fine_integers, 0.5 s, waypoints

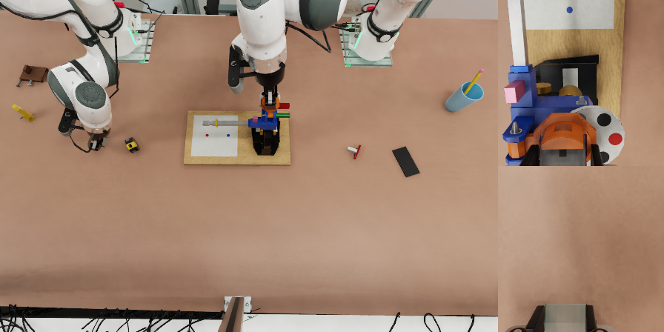R 435 -529 23, -5 -42 -91, -100 10 1, 37. L 407 89 262, -2 14 -99, -100 2 2, 47. Camera 840 27 936, -32 0 -95, -1 100 0
43526,-52856,2296,18712,-20577,4070,3735,40707,8912,26191,-21381,21780,1730,4661

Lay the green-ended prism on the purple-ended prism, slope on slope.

43553,-52831,2284,18724,-20571,4069,0,40591,9267,26700,-21486,22050,1430,661
